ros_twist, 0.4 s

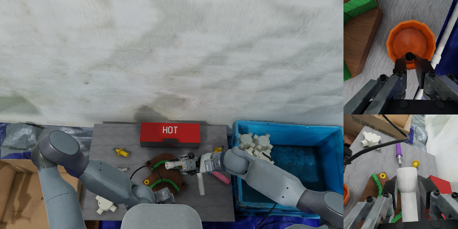R 402 -26 385, 14 82 -55, 89 14 43, 31. L 261 -7 216, 10 -29 -95, -94 -34 0, 13. Camera -16 -6 1555, 49 -2 -87, 0 -100 2

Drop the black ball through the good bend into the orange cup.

right_twist: {linear: {x: 0.001, y: 0.000, z: 0.001}, angular: {x: 0.00, y: 0.00, z: 0.00}}
right_gripper: {position: 0.000}
left_twist: {linear: {x: 0.073, y: 0.030, z: 0.235}, angular: {x: -0.18, y: -0.05, z: -0.17}}
left_gripper: {position: 0.000}
